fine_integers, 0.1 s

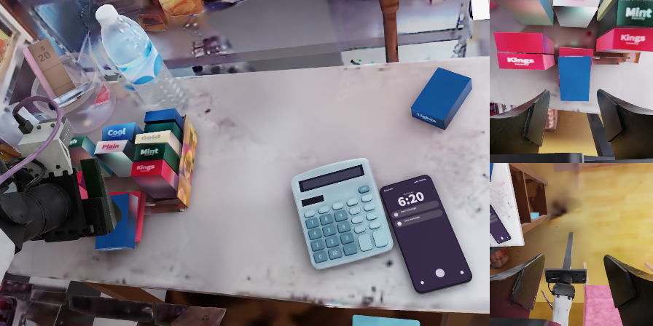R 280 -356 313, 46 1 -89, -1 -100 -2, 87. L 237 444 93, 59 8 -80, 13 -99 0, 69. Camera 5 2 699, 44 31 -84, 14 -95 -27
27959,-35564,31296,-30367,240,-7403,8700,23695,44420,9253,-29338,-1886,-9721,6917

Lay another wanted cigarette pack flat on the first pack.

27951,-35557,31298,-30365,244,-7400,8700,23715,44427,9265,-29332,-1881,-9735,6978
